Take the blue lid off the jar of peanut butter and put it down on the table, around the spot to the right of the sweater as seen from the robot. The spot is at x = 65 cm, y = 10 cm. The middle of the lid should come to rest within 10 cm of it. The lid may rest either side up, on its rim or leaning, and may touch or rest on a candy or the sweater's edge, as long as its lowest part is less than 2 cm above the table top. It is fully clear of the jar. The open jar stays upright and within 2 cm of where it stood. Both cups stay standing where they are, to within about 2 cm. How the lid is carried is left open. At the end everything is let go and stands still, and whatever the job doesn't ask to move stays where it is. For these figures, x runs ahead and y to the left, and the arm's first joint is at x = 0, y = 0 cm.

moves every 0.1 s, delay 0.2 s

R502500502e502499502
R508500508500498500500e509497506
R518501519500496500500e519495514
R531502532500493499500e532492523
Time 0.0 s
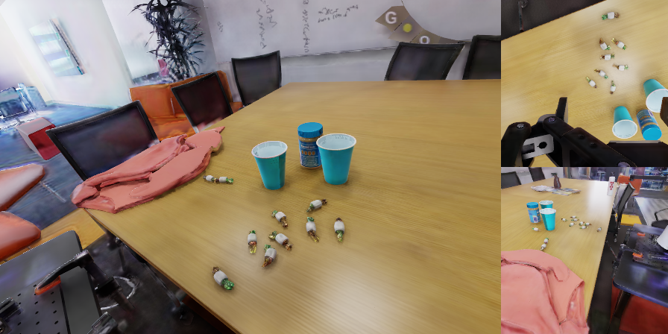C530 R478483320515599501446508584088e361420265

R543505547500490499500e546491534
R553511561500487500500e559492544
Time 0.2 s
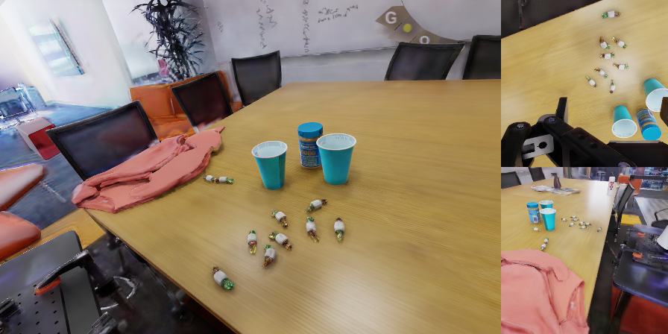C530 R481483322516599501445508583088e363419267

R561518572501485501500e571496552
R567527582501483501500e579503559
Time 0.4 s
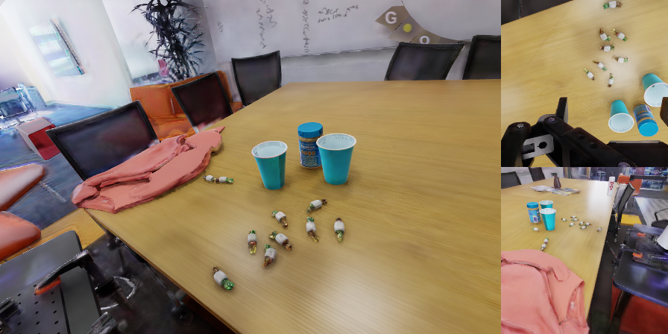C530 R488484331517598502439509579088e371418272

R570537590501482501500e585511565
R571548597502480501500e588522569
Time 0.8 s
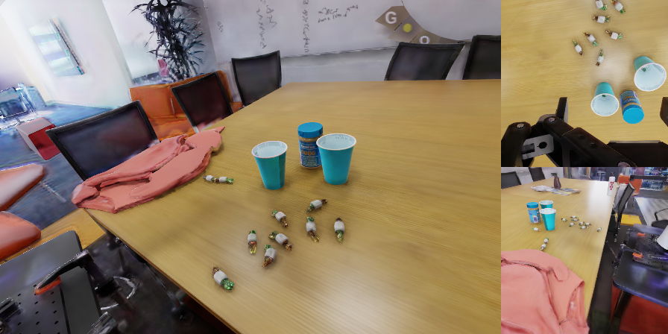C530 R506496356517598506426509566088e393420289

R548552573503486501500e563537551
R543557572504486501500e559545549
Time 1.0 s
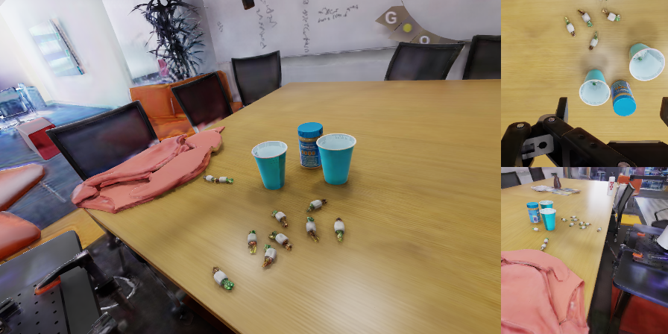C530 R512503366516598508421508561088e401424296

R538562575505485501500e555552547
R535573581506483501500e556562549
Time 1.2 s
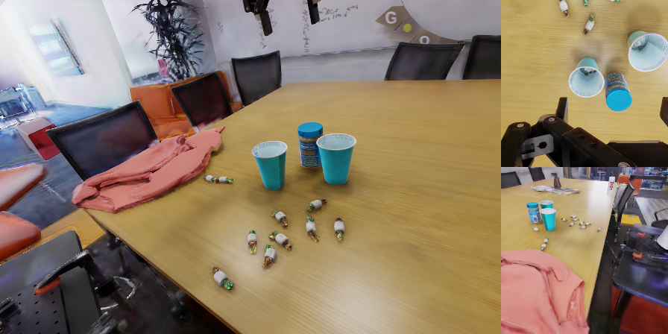C530 R518513376515598509417507556088e410429303

R531585582507483501500e554571550
R526590577507485501500e549577547
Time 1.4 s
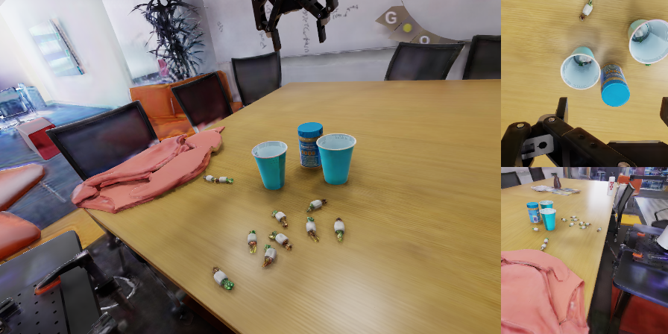C530 R522523387513598513413505549088e417436310

R522587568507486501500e542576540
R517577558507488501500e534572533
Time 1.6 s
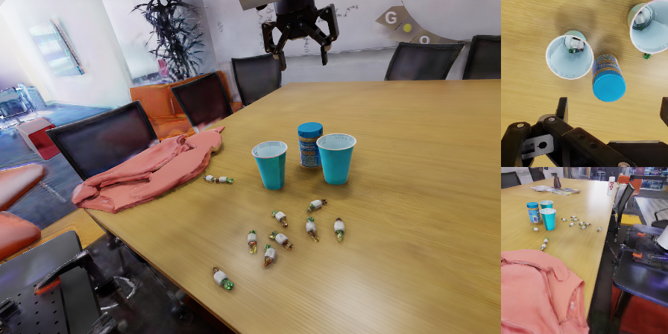C530 R526540400511598517409503540088e426448318

R514563547506490501500e526563525
R511547537506493500500e519551518
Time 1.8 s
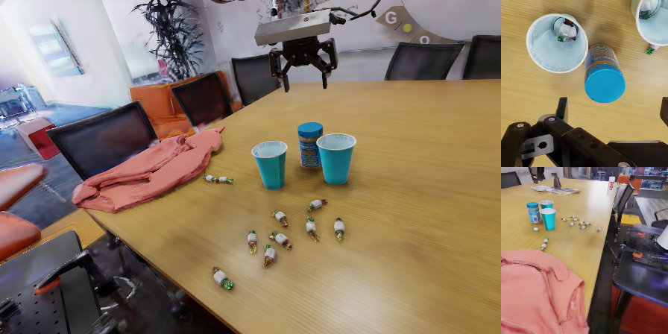C530 R527553407509598519406501535088e431458323

R509529527505495500500e512536512
R507512518504497500500e507522507
